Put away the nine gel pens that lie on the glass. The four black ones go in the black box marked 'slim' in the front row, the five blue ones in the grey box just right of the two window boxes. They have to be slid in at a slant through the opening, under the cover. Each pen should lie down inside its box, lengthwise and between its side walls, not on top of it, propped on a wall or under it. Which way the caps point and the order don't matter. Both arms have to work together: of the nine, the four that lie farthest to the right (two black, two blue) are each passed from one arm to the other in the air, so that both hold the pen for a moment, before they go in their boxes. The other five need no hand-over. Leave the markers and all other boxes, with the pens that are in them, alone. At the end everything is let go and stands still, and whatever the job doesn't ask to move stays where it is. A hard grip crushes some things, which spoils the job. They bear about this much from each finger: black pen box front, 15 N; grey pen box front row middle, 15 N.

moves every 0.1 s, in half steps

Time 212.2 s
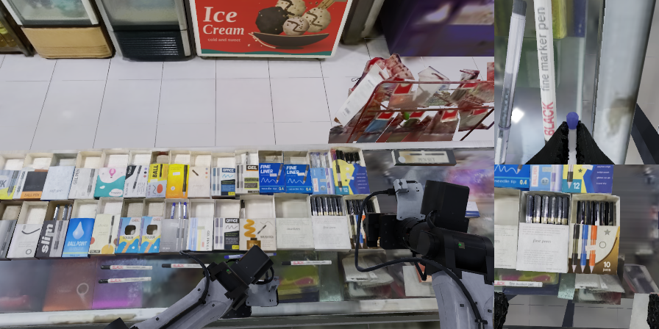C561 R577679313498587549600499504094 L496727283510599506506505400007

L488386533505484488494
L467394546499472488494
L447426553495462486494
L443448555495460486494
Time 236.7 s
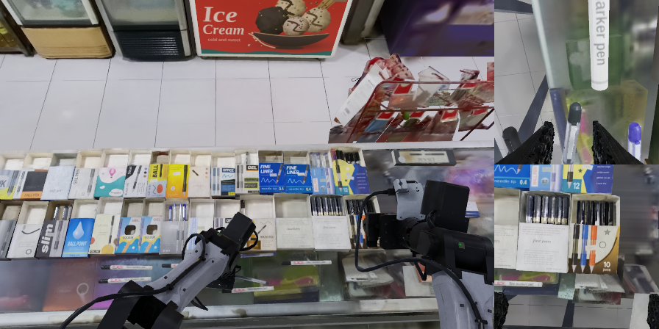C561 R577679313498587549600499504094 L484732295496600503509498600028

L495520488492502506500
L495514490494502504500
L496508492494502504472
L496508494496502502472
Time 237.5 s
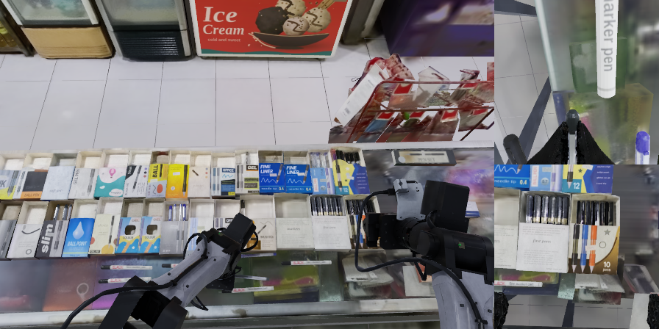C561 R577679313498587549600499504094 L483733295496600502509498600008

L505416516515502491493
L499382514512504495493
L461382522504516506493
L424394530497528516493
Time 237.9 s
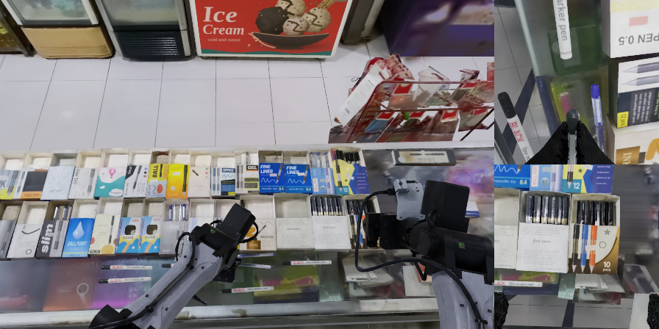C561 R577679313498587549600499504094 L484718301500599512510488599008

L396432526493534524493
L393456520491540526493
L403468519493544524493
L408468527497544522493
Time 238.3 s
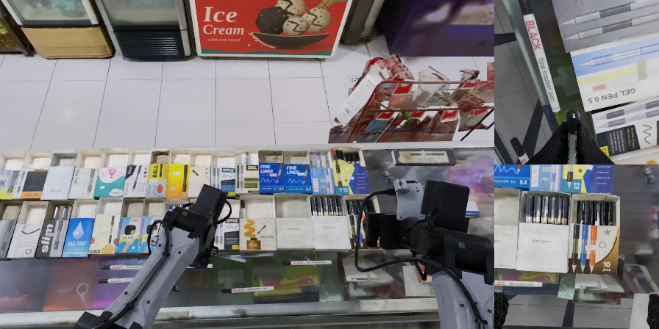C561 R577679313498587549600499504094 L468713306492599511523491597008

L410468535499544522493
L412468537501544522493
L414470541501544520493
L413472545503544520493
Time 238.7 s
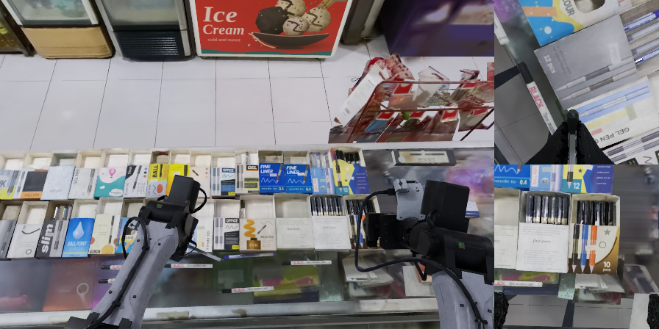C561 R577679313498587549600499504094 L455710311485598514539493592008

L415472551505544520493
L415474557507544518493
L416474565511544519493
L414472569513544519493
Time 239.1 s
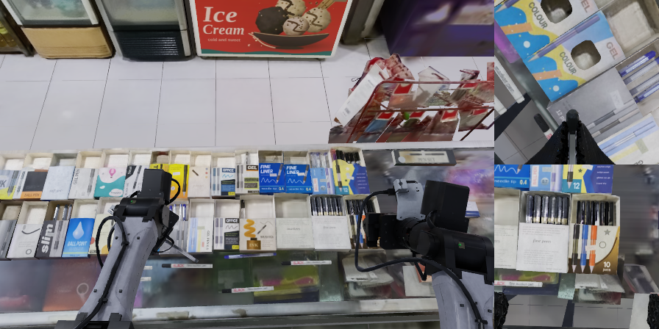C561 R577679313498587549600499504094 L441708315480597517554497584008

L414470571515544519493
L414470575517544519493
L412468577517544519493
L414468577519544517493
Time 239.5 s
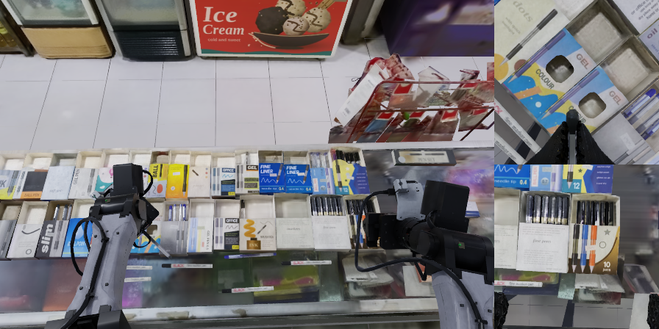C561 R577679313498587549600499504094 L428707322476594523566498575008

L413466581521544515493
L417466581521544513493
L421464586523546513493
L421462586525546511493
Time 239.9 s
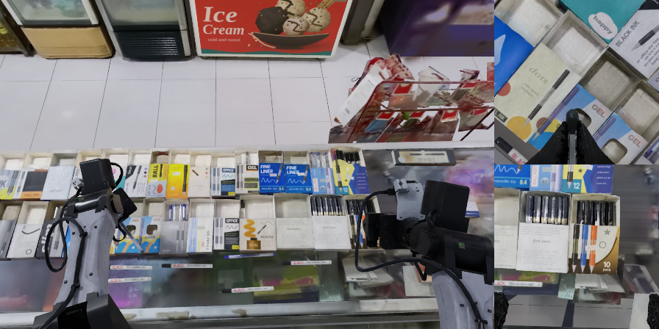C561 R577679313498587549600499504094 L414705328474592531577500564008

L421462586527546512493
L444464573524538509493
L444464575524538509493
L440460577526540509493
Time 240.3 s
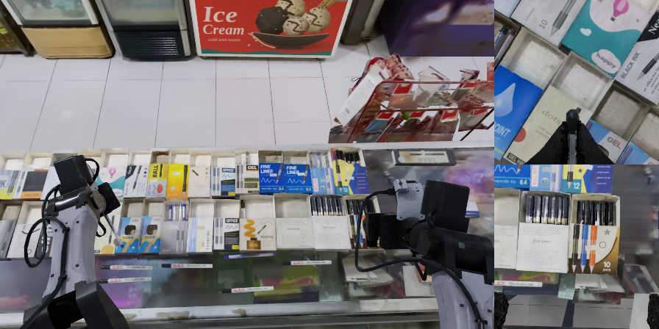C561 R577679313498587549600499504094 L405704334476589538585500552008

L421458582530542510493
L438462569526534507493
L442460571528536508493
L440458575528540508493
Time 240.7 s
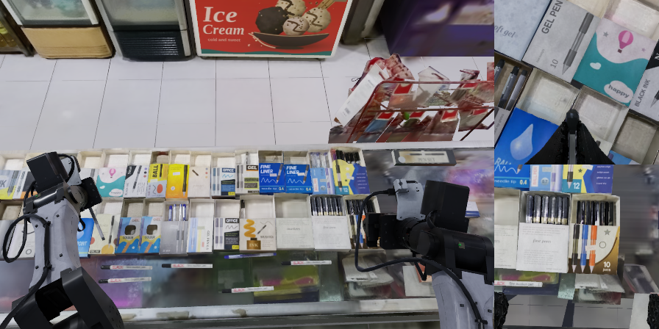C561 R577679313498587549600499504094 L395703340480587546591499542008

L423456580531542510493
L436460565528532510493
L440460565528534510493
L440458571530540508493
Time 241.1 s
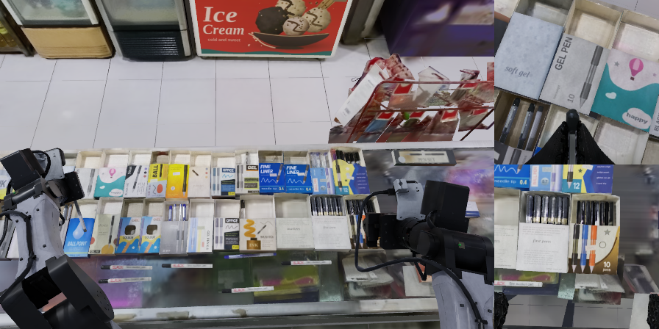C561 R577679313498587549600499504094 L385701346484583553595498531008

L423454578532542508493
L441464555526534505493
L449472555524534505493
L456474562522538503493
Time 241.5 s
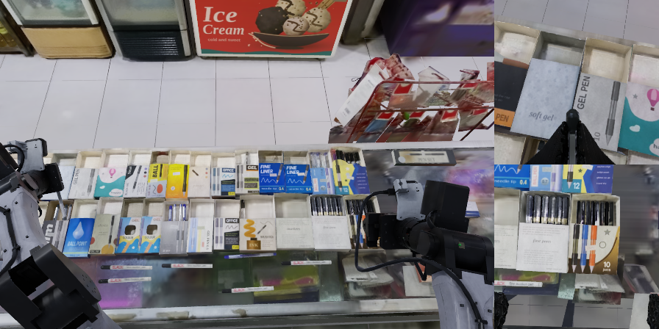C561 R577679313498587549600499504094 L373699354488577562598499520008

L446474573524540503493
L459502560514532499493
L481528545504524496493
L504528530500520494493
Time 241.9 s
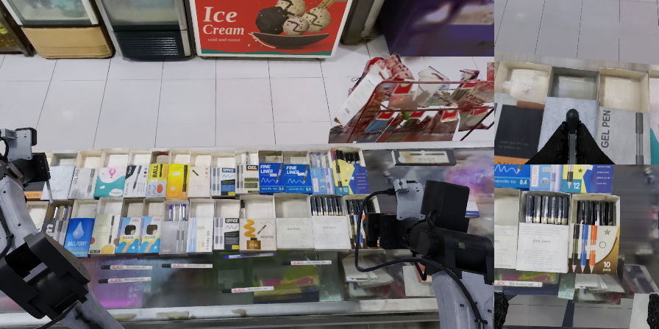C561 R577679313498587549600499504094 L365701362492575566599500511008

L511530517498518494493
L508524506498516494493
L508520506498514496493
L506516508500514496493
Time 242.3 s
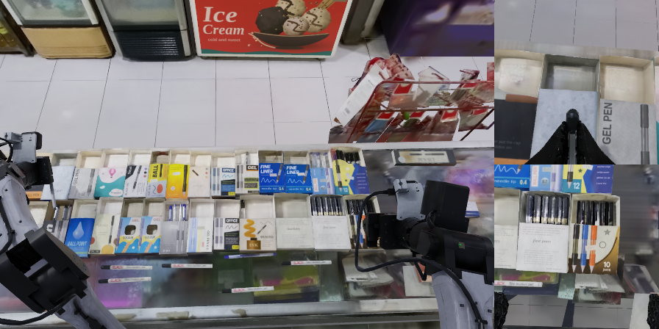C561 R577679313498587549600499504094 L365706362496578562600498509008

L506516506500512496493
L502512508500512496493
L502512508500512496493
L502512508500510498493
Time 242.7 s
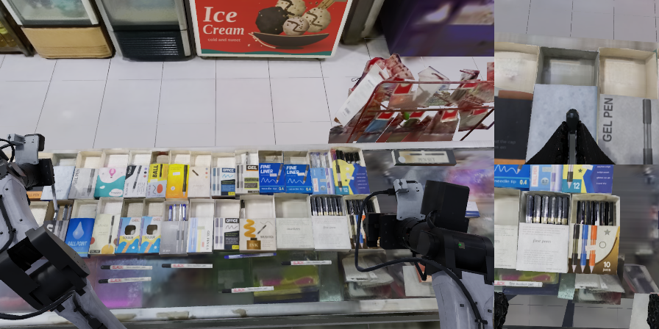C561 R577679313498587549600499504094 L366709361498580560600497508008

L504516504500510498493
L502516504500510498493
L500514504500510498493
L502514506502508498493
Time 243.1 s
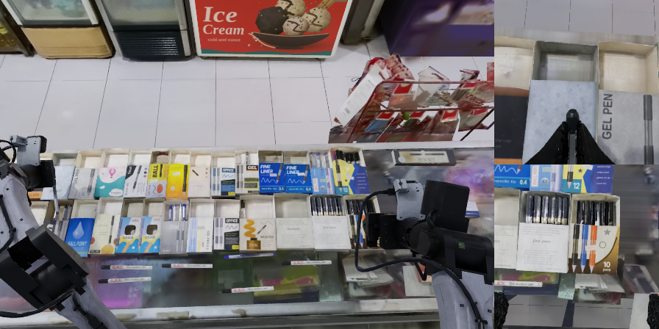C561 R577679313498587549600499504094 L366711361499581558600497507008

L500506508504508498493
L499500510504508500493
L500500508504508500493
L499500510504508500493
L498500508504508500493
L500500508504508500493
L498500508504508500493
L500498508504508500493
L500500508504508498493
L499500510504508498493
L497498510504508500493
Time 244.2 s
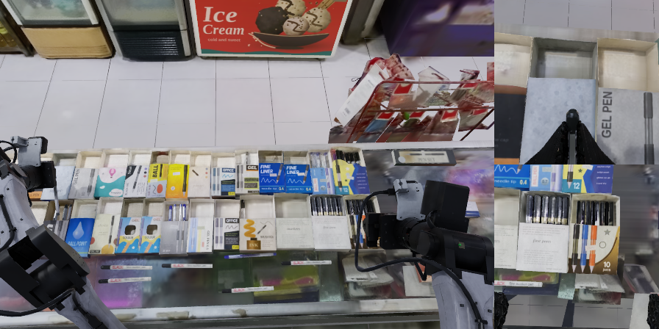C561 R577679313498587549600499504094 L366711361499582558600496507008

L499498510506508500493
L499498510506508500493
L497498510506508500493
L499498510506508500493
L499498510506508500493
L499498510506508500493
L499498510506508500493
L499498510506508500493
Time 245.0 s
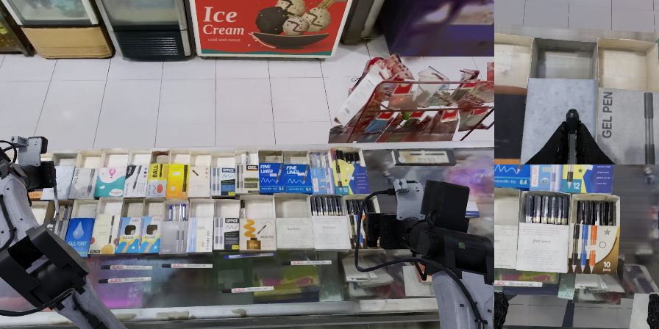C561 R577679313498587549600499504094 L366711361499582558600497506008

L499498510506506498493
L499498510506506498493
L500496508504504498493
L500492508
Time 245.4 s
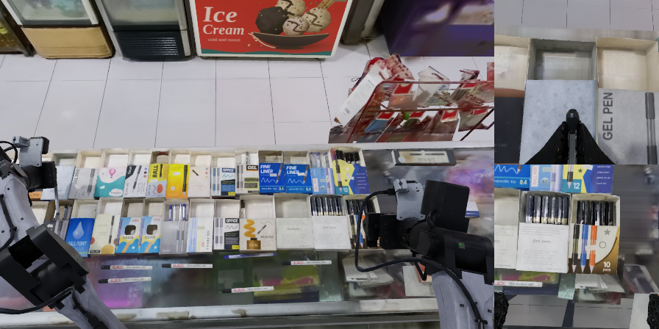C561 R577679313498587549600499504094 L366712361500581558600497504008

L500490506
L502494504
L502496502
L504496502
L504512492496502496493
L507528480486502495493
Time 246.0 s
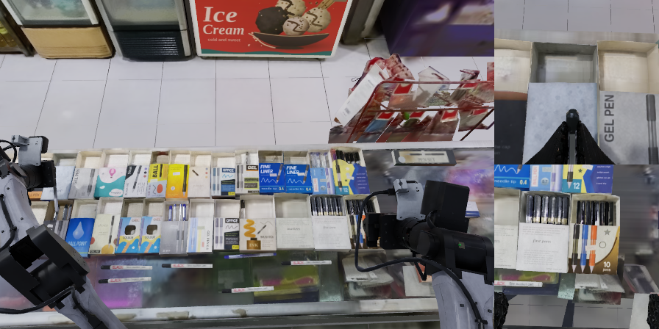C561 R577679313498587549600499504094 L366712362500581558600497504008

L513546455472500494493
L516560435460500494493
L511548441466498496493
L507544440466498498493
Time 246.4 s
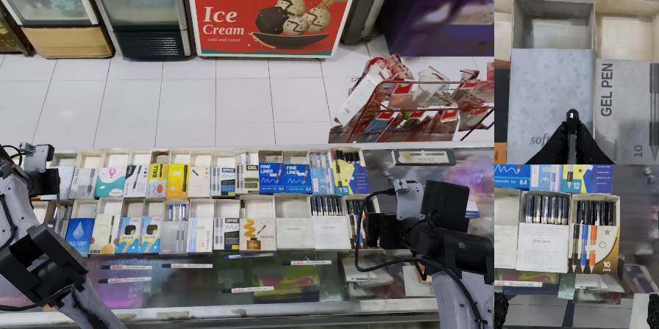C561 R577679313498587549600499504094 L368718356502588547600496504008

L505542440466498500493
L505538442468498500493
L505534446470498500493
L504526458476498499520
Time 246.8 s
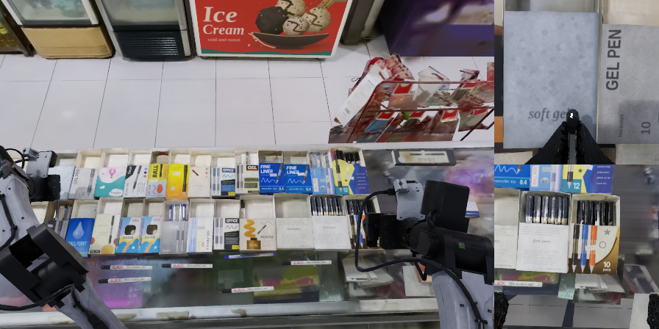C561 R577679313498587549600499504094 L368721351501592538600498504010

L504522466482500499520
L495500484490500501515
L484478499498500506500
L489470519501498510500
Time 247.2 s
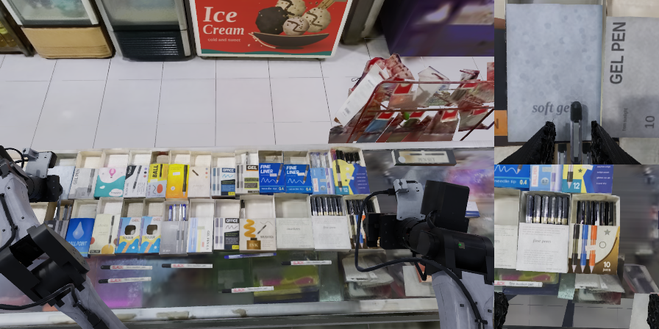C561 R577679313498587549600499504094 L367719351499593537600500504026

L498472528501496510500
L508486529498494508500
L512498531496494506500
L511510527494492506500
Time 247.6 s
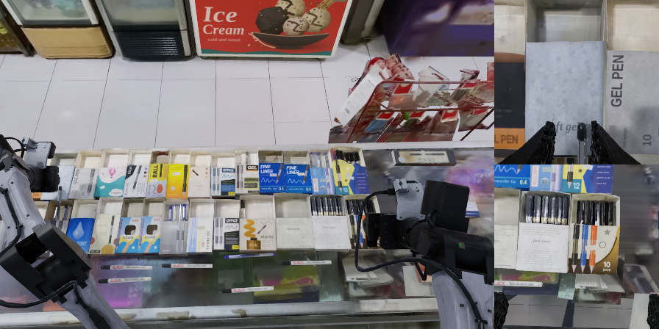C561 R577679313498587549600499504094 L367715356494592540600505503026

L505518516492490504500
L499518510492490504500
L497512510494490506500
L498512502494490504500
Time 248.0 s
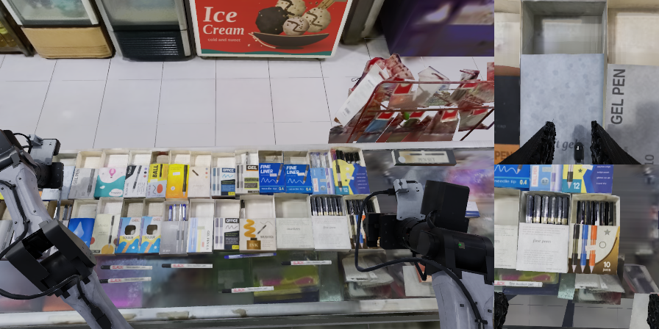C561 R577679313498587549600499504094 L367717359491592538600508504026

L502516498492492502500
L500516496494492500500
L498518494494494500500
L500514496494494500500
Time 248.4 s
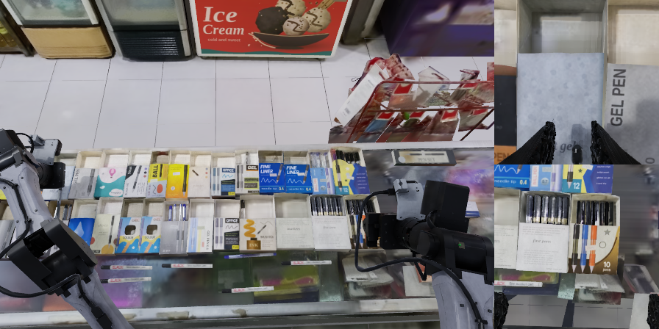C561 R577679313498587549600499504094 L367718359491593537600508505026

L500512496494494500500
L500510496494494500500
L500508496496494500500
L500504496496494500500
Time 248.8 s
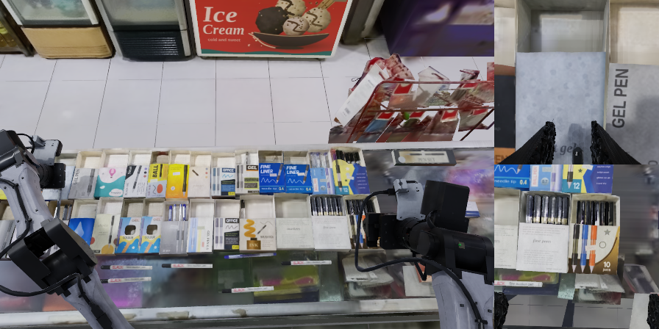C561 R577679313498587549600499504094 L367719359491593536600508505026

L502504496496494500500
L502504496496494500500
L500504496496494500500
L500504496496494500500
L500504496496494500500
L502504496496494500500
L502504496496494500500
L502504496496494500500
L502504496
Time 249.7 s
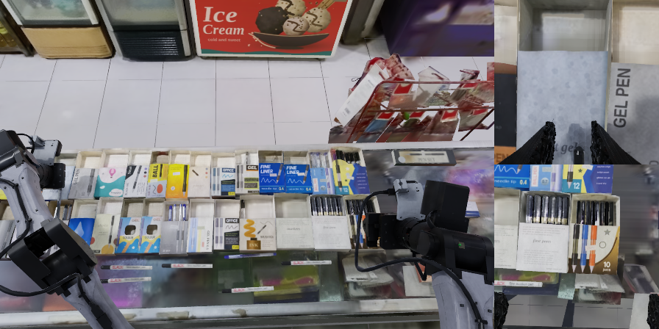C561 R577679313498587549600499504094 L366719359490593536599508506026

L502504496
L504504498
L504504498
L504502498
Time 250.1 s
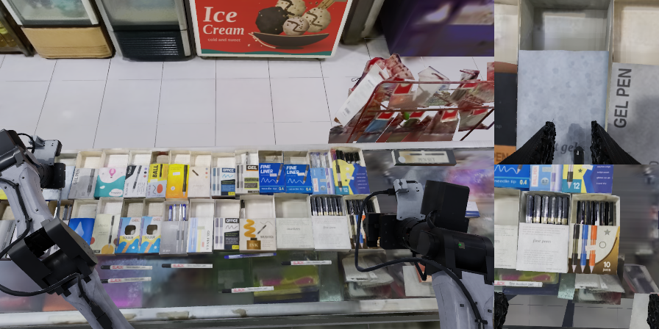C561 R577679313498587549600499504094 L366720359490593535599508507026

L504502498
L502502498
L502504496
L502504498
L502504498
L502504498
L502504498
L502504496
L502502496
L502502498
L502502498
L502502498
L502502498
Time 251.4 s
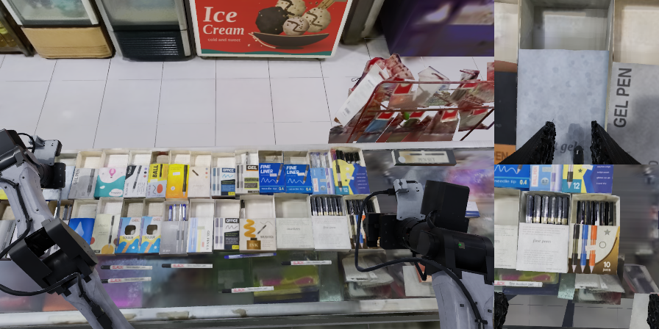C561 R577679313498587549600499504094 L366720358490593535599508507026

L502502498
L502502498
L502502498
L502502498
L502502498498500500480
L502502498498500500480
L502502500500500500492
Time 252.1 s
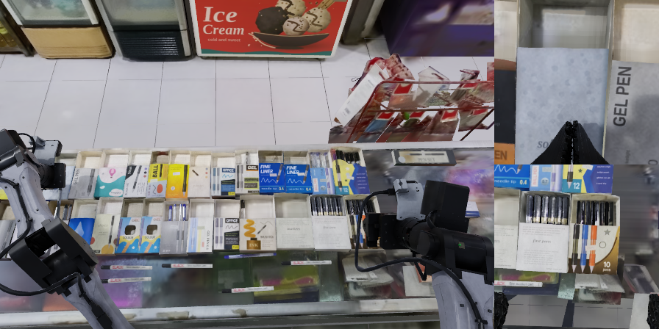C561 R577679313498587549600499504094 L367720358490593534599508508003

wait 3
L507506488494500498500
L509512476486502497500
L510516457478500499500
L509518444470500500500
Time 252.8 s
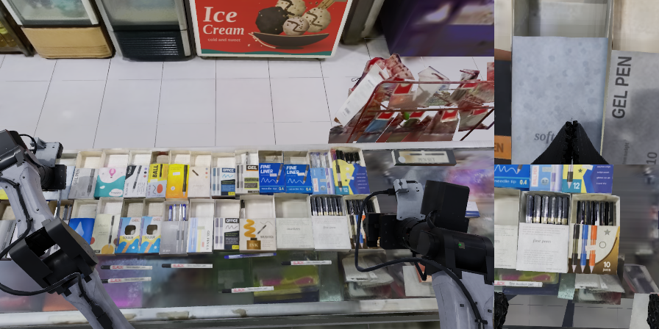C561 R577679313498587549600499504094 L367721356490595530599508508003

L508520434466502502500
L508518428462502502500
L508514428462504502500
L508512430464504502500
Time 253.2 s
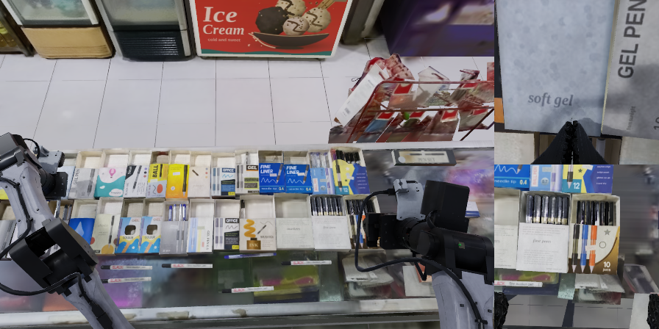C561 R577679313498587549600499504094 L368723348489598515599510508003

L505508442470506502500
L501500450474506505500
L500494456476506505500
L496482460478506507500
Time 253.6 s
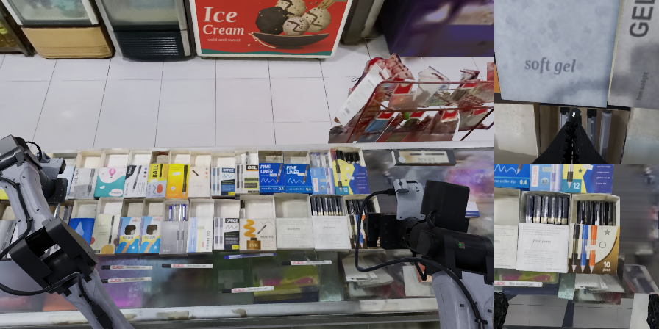C561 R577679313498587549600499504094 L368723342486599505599513507003

L490470461479506509500
L494478470484506507500
L499490476486506503500
L503500478488504499500
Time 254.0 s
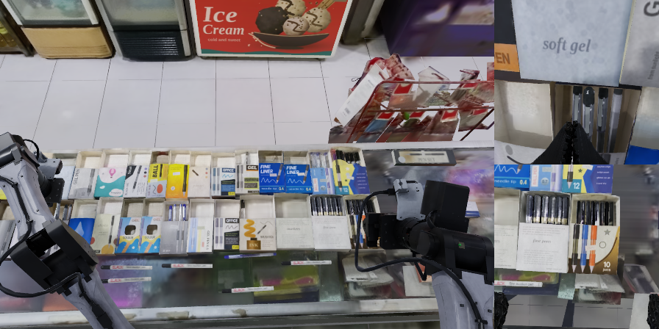C561 R577679313498587549600499504094 L366720340483598501598517507003

L503498484492506500500
L503500486492506500500
L503500488492506500500
L503500488494504500500
L503500488494506498500
L505500488494506498500
L505500488494506498500
L503500488494504498500
L503500488494504498500
L503500488494504498500
L503500490494504500500
L503500490494504500500
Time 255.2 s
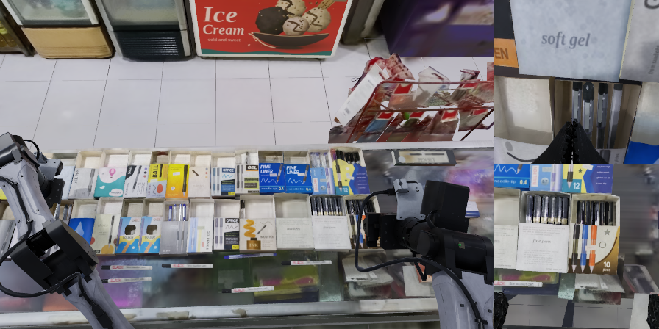C561 R577679313498587549600499504094 L367720339483598500598517506003

L503500490494504500500
L503500490494504500500
L502500492494504500500
L502500492496504500500
L502500492496504500500
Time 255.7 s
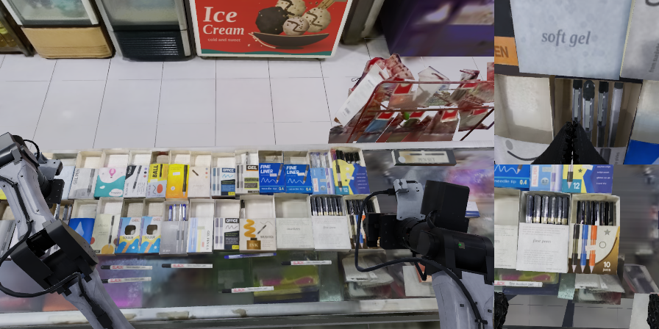C561 R577679313498587549600499504094 L367720339483598499598517506003

L502500492496504500500
L502500492496504500500
L502500492496504500500
L502500492496504500500
L502500492496504500500
L509502511506504494500
L515502527515504489500
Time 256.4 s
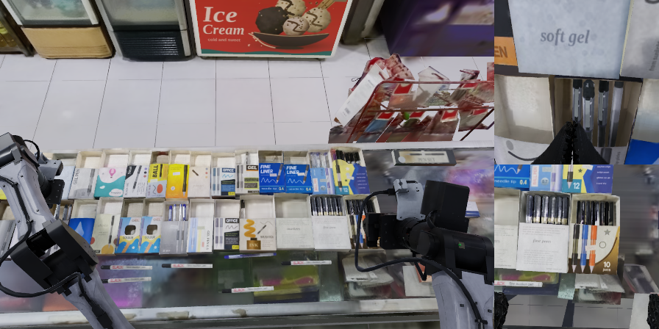C561 R577679313498587549600499504094 L367720339483599499598517505003

L514504537519502489500
L510506543523502489500
L506510536518500493500
L503516526512500495500
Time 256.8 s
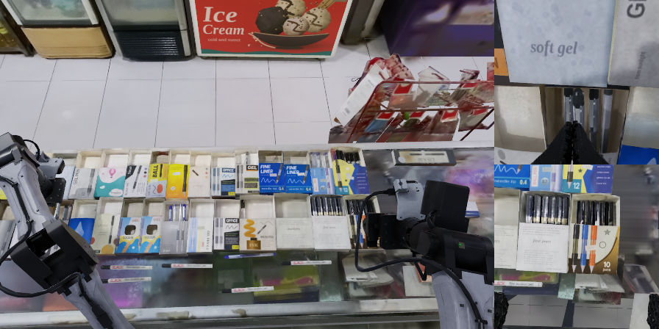C561 R577679313498587549600499504094 L368720340486599503599514505003

L503524514504500494500
L504530506500500494500
L504528506
L502524504500500496500
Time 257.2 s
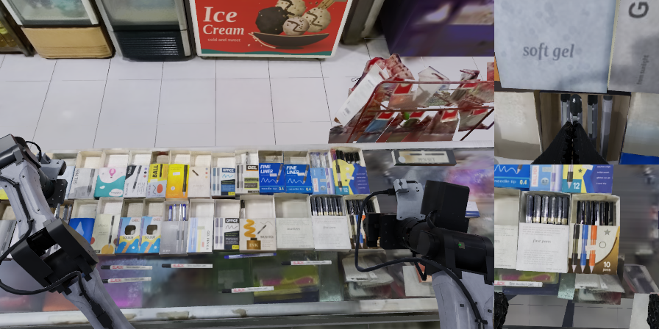C561 R577679313498587549600499504094 L368722340487599501599513505003

L500520502498500498500
L500524498496500498500
L502524498
L502522494494500498500
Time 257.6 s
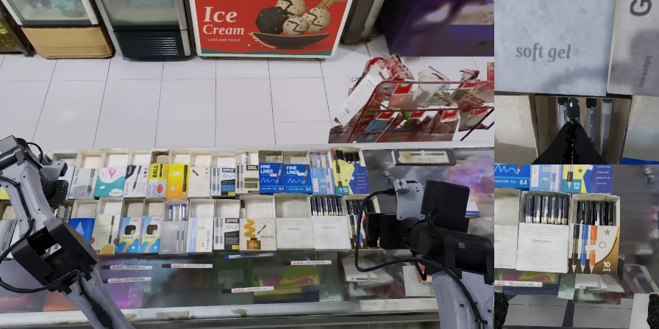C561 R577679313498587549600499504094 L368724340488599500599512504003

L501520490492500498500
L503518490492500498500
L502516492494500498500
L502516492
L502516492
L502516492
L502516492
L502516492
L502514492
L502514492
L502514492
L502514492
L502514492
L502514492
L502514492
L502514494
L502514494
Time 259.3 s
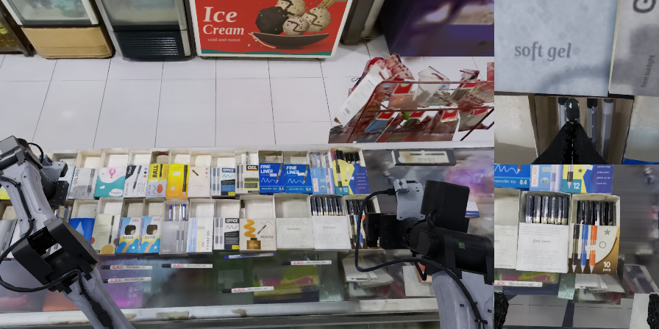C561 R577679313498587549600499504094 L368724340487599499599513504003

L502514492
L502514494
L502514494
L502514494
L502514494
L502514492
L502514494
L502514494
L502514494
L503512488494500498500
L503510482492500498500
L503508478490500499500
L503508474486500499500
